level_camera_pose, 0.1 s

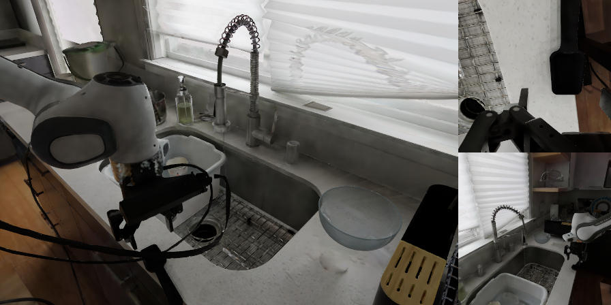R -171 478 443, 0 100 1, -82 1 -58, 72. Camera 549, -1 52 85, 100 2 0
R457620361500600501418501442072

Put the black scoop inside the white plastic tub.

R456619356500600500418500443072
